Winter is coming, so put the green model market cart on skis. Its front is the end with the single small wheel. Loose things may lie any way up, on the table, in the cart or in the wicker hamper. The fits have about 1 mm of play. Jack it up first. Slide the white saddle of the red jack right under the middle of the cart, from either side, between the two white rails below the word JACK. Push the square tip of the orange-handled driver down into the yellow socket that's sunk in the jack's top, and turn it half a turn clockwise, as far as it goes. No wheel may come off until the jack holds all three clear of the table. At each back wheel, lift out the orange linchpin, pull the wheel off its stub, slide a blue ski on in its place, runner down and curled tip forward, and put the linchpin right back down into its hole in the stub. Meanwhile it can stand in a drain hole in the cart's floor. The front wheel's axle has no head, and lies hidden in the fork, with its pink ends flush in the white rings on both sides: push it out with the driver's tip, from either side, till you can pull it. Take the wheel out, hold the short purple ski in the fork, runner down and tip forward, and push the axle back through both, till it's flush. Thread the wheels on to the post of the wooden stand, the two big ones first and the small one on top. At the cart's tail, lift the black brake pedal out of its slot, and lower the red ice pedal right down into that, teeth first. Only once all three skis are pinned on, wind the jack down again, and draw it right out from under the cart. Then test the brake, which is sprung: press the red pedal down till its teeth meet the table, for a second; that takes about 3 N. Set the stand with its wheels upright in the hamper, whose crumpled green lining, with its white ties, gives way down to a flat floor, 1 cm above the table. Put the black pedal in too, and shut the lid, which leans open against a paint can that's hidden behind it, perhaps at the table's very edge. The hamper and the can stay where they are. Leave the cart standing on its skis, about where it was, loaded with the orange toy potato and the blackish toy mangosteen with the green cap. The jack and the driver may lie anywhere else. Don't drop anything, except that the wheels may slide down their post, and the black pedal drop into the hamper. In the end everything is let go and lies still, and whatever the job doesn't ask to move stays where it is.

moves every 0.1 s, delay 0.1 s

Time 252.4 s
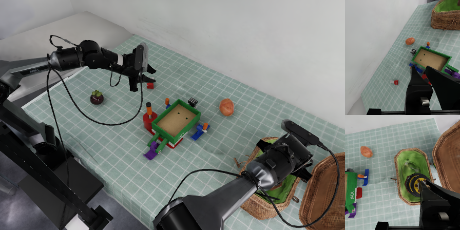C552 R577650325534587534570501428010 L483636401570564530496546411029

R500498501
hold
hold
hold
R502510501
R504519502
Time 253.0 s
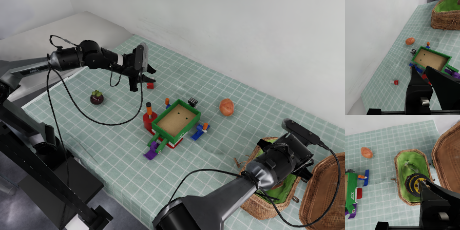C552 R577649326535587535570501428010 L483636401570564530496546411029

R503532502
R502540501
R501547501
R499549502499498502491
R499550503
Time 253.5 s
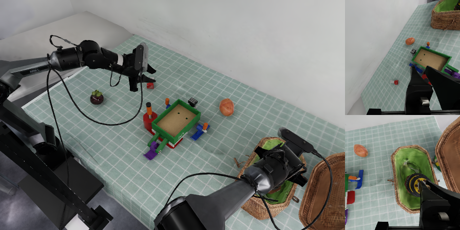C552 R579661325537586535569499428010 L483636401570564530496546411029

R499549503
R499541502
R498533502
R498525502
R498521501
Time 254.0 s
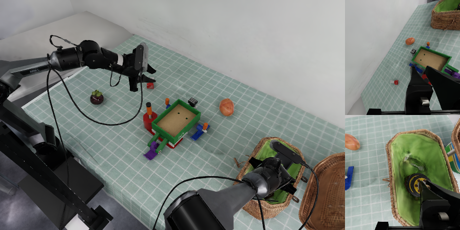C552 R579676326536586535570500429010 L483636401570564530496546411029

R497516501
R496512501
R496509500
R496509500
R496509500
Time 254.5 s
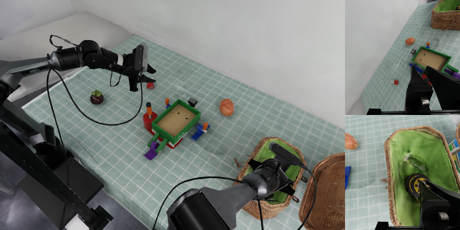C552 R579678326537586535570499429010 L483636401570564530496546411029

R496509500
R496507500
R497505500
R499502500
hold
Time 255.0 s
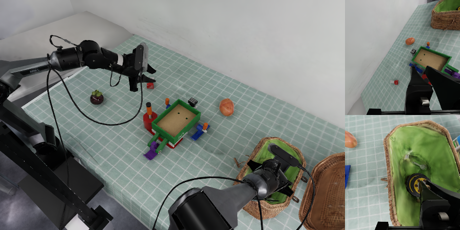C552 R578680326535587535570500429010 L483636401570564530496546411029

hold
R499501500500500500521 L489500508
R499501500500500501521 L478500516
R499501499500500501515 L473500520
R497502498 L473500518
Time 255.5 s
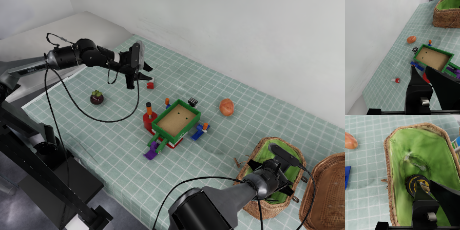C552 R579680326536586536570501429029 L479636405570564531497547412029

R497502499 L483502509
R497502498 L492502502
R491497490 L498503497
R484491482499500500500 L499502497
R474484485499499501500 L499502497
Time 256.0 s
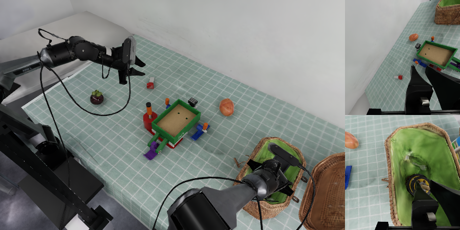C552 R578679326536586536570501429029 L473635410571563531497547412029

R467480491498499502500 L500502497
R460478514497498504500 L500502498
R456478533496497504500
R457478547498497503508
R460477552500498501508
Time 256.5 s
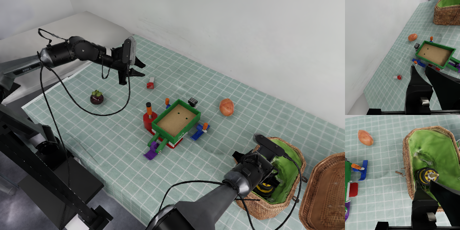C552 R563669331532587537573502432031 L473636409571564530496546411029

R461482554501499501508
R461487555501499501500
R461492556501499501505
R461495557501499500500
R461499558502499499505
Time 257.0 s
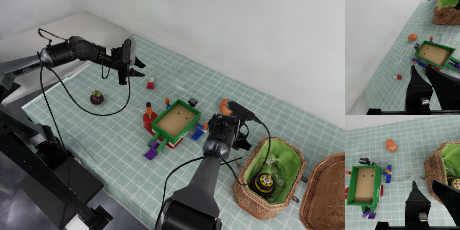C552 R546661356529586541576505435043 L473636409571564530496546411029

R461502557502499499500
R461505557502499498500
R461508557502499497500
R463513558502500495500
R465516558502502494500
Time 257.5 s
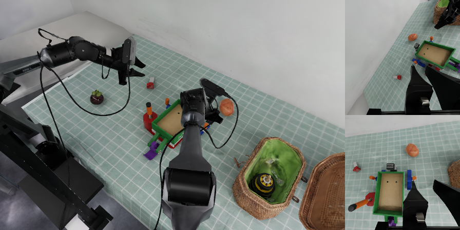C552 R528662381529584546578507438047 L473636409571564530496546411029

R469520557503503492500
R473522555504504491500
R485522542504504492500
R495521531503504493500
R501513516501503495500
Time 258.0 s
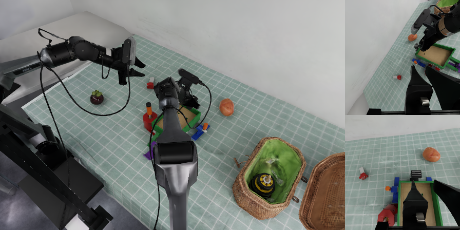C552 R515671404537579550577504437047 L473636409571564530496546411029

R503505507501502496500
R504500501500502497500
R503499500
hold
R502501499
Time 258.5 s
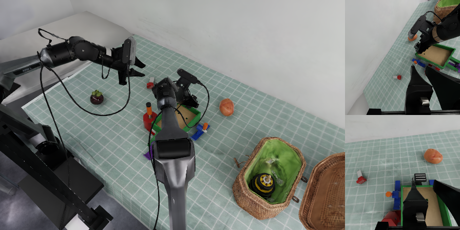C552 R516673407540577550576503435047 L473636409571564530496546411029

R501502499
hold
hold
hold
hold
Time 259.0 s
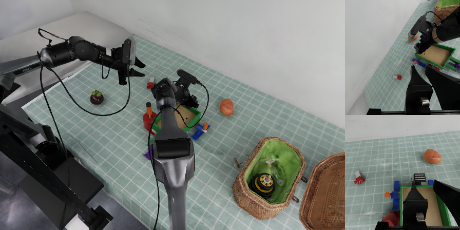C552 R516673407542577549576501435047 L473636409571564530496546411029

hold
R506508505
R512517510
R515522513500501499500
R517523515
R513514512
R508505508
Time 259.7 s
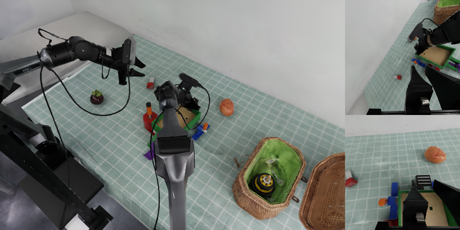C552 R519681410543577547575498434047 L473636409571564530496546411029

R504498505
R503497504
R503497504
R503497504
R503498503
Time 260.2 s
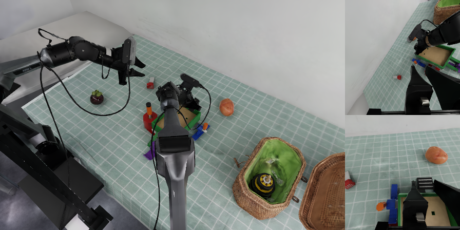C552 R520682411543577548575499434047 L473636409571564530496546411029

R502499501
hold
hold
hold
R500500500500500500478
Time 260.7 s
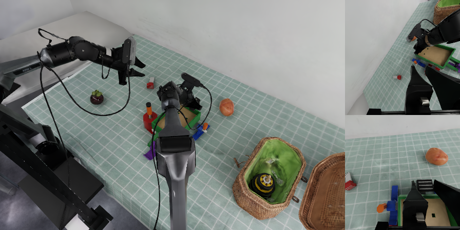C552 R521682411543576549575500434047 L473636409571564530496546411029

R500500500500500500478
R500500499500500500489
R500500499500500500492
R500500500500500500492
R500500500500500500492
R500491499
R500482499
R500474499
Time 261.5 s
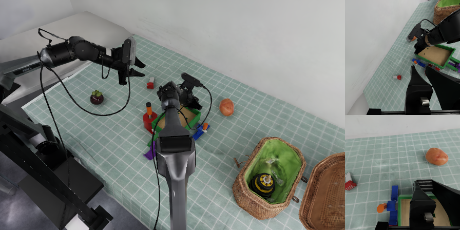C552 R521681412543576549575500434033 L473636409571564530496546411029

R500468498
R500466498
R500466497
R500466497
R501466496
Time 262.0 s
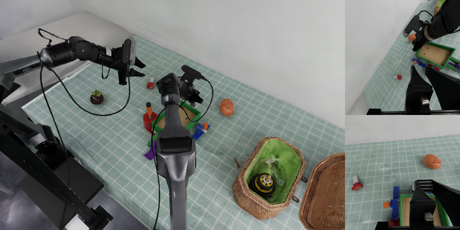C552 R521671412543576549575500434033 L473636409571564530496546411029

R514465485498498502490
R527464474497495503490
R543466462496495504490
R553470455497496504490
R556475454498497503490
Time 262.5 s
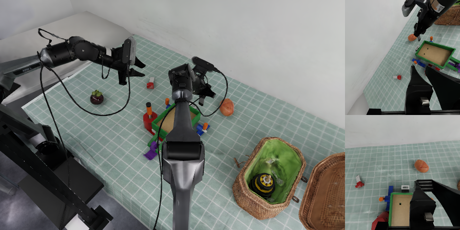C552 R531658403539579548577500437033 L473636409571564530496546411029

R555478454499497502490
R554481454
R555484454
R555488453501499500490
R555491453
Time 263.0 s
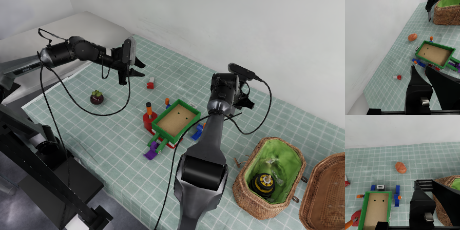C552 R558650383537581546578500437033 L473636409571564530496546411029

R554497453502498499490
R555501454502498498490
R554509455503497498490
R554514456503497498490
R548524460504497498490
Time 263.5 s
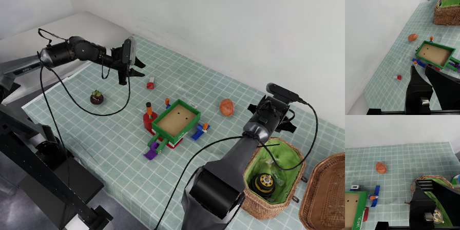C552 R583652361538580546578499437033 L473636409571564530496546411029

R543531465505498497490
R527536480505498498490
R514539492504499498490
R505541501
R502541504
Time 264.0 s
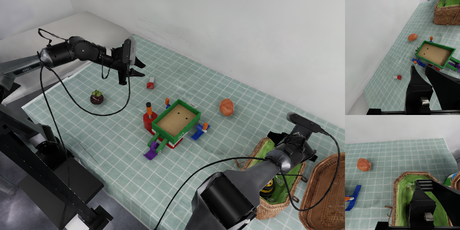C552 R596666348539577550579500438033 L473636409571564530496546411029

R501537506
R500533507
R499520506
R499509506
R499502505
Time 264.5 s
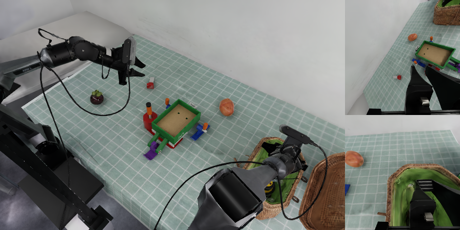C552 R596680348540577550578500438033 L473636409571564530496546411029

R499500505
R498501505
R498501505
R498501504
R498501503
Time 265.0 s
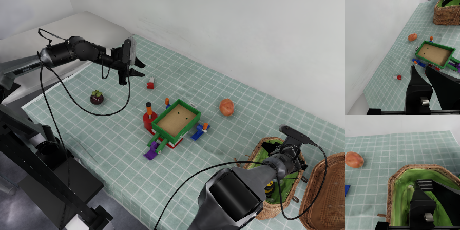C552 R596680349540576551578500438033 L473636409571564530496546411029

hold
hold
hold
hold
R500500500500499500516 L499499502506504506500
R500500499500499500516 L499498505512508512500
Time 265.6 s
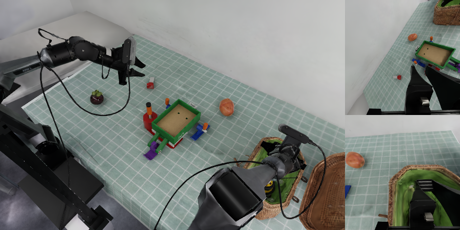C552 R596680349539576551579501438036 L473636409570564530496546411029

R500500499500500500510 L497508516522515524505
L496520526529520533505
L496537536532522538509
L497548543531522540507
R496490492 L497554546527519537509
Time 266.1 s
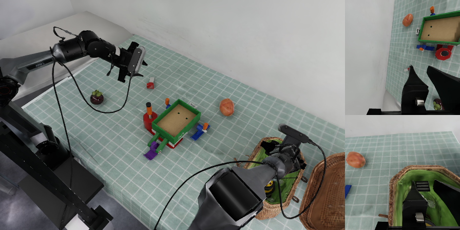C552 R596680350539576552579501439048 L472644418552576538457562434038

R491480485 L497556546523517534506
R487473481 L498557544520516531507
R486470478 L498558543519517530505
R490481484 L497560540518519531500
R494491490 L495561540518521533500
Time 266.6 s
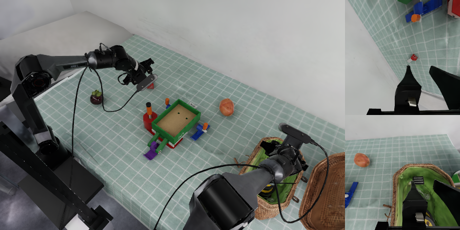C552 R592672345540575552579501438048 L470669435525583550418545466049

R497497495 L497558538519525535500
R498499496 L499555537519527536500
R498498496 L500542532516523529500
R499498497 L501531528513518521500
R500499498 L503513518508511511500
